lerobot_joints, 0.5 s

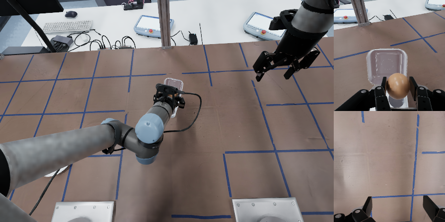R joints 80 -85 91 -89 -95 -9, 512 -352 291, -14 -5 -99, -1 -100 6, 87. L joints -116 -121 -120 23 96 -4, 566 -21 124, 74 -26 -62, -33 -95 0, 42. Camera 222 -14 694, 42 4 -91, -2 -100 -5
{"right_j1.pos": 79.8, "right_j2.pos": -84.6, "right_j3.pos": 90.5, "right_j4.pos": -89.5, "right_j5.pos": -94.8, "right_j6.pos": -9.2, "right_grip.pos": 100, "left_j1.pos": -116.2, "left_j2.pos": -120.8, "left_j3.pos": -119.9, "left_j4.pos": 22.6, "left_j5.pos": 95.6, "left_j6.pos": -4.4, "left_grip.pos": 48}

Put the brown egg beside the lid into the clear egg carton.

{"right_j1.pos": 79.8, "right_j2.pos": -84.6, "right_j3.pos": 90.5, "right_j4.pos": -89.5, "right_j5.pos": -94.8, "right_j6.pos": -9.2, "right_grip.pos": 100, "left_j1.pos": -116.4, "left_j2.pos": -130.1, "left_j3.pos": -119.7, "left_j4.pos": 31.7, "left_j5.pos": 95.8, "left_j6.pos": -4.5, "left_grip.pos": 37}
